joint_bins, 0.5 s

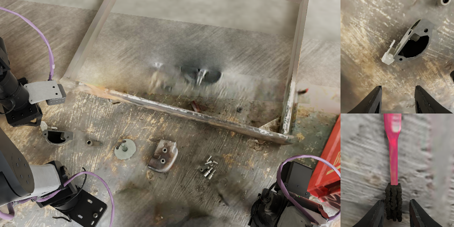R joints 6 82 31 -34 0 91, 202 -208 19, 8 1 -100, -99 -9 -8, 25. L joints 54 75 53 -68 0 87, 116 391 127, -2 -1 -100, -54 -84 2, 32. Camera 23 -50 796, 36 21 -91, 49 -87 0

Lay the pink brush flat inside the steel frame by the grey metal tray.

128 133 126 135 128 128 75 128 128 128 128 128 128 92
